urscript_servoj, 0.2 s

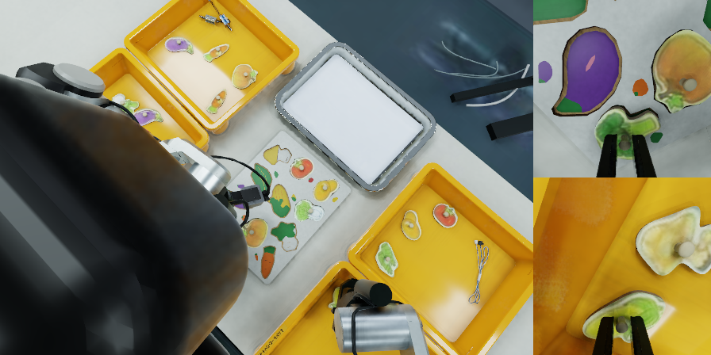R joints -22 -61 35 -113 -44 71 16, 217 -289 20, 0 0 -100, -88 -48 0, 10. L joints -46 35 -66 -114 32 86 34, 169 45 26, -1 -10 -100, -42 -90 9, 10. Camera 175 -91 855, 16 15 -98, 69 -72 0
servoj([-0.3821, -1.0567, 0.6034, -1.9659, -0.7598, 1.2413, 0.2864]) # right
rq_move(215) # right
servoj([-0.8067, 0.6057, -1.1432, -1.9947, 0.5507, 1.4998, 0.5868]) # left
rq_move(217) # left

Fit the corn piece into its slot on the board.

servoj([-0.3809, -1.0711, 0.5941, -1.9903, -0.7713, 1.2564, 0.2971]) # right
rq_move(255) # right
servoj([-0.8283, 0.5676, -1.1571, -1.9662, 0.5439, 1.5507, 0.5704]) # left
rq_move(255) # left
